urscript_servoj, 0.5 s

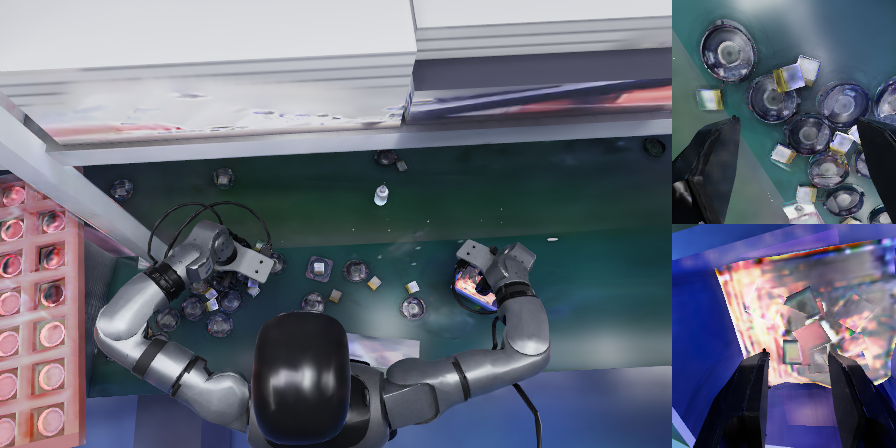R joints -47 -86 59 14 29 38 59, 217 -361 36, -2 2 -100, 72 -70 -3, 32. L joints -110 78 -106 -15 -24 16 -67, 254 159 102, -6 -12 -99, -91 41 1, 65. Camera 6 -29 1000, 36 -1 -93, -4 -100 0
servoj([-0.8119, -1.4999, 1.0235, 0.2364, 0.5113, 0.6702, 1.0299]) # right
rq_move(151) # right
servoj([-1.9238, 1.3528, -1.8579, -0.2539, -0.4269, 0.2720, -1.1763]) # left
rq_move(46) # left

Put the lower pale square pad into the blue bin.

servoj([-0.7992, -1.5544, 0.9359, 0.1981, 0.4655, 0.7107, 1.1032]) # right
rq_move(149) # right
rq_move(44) # left
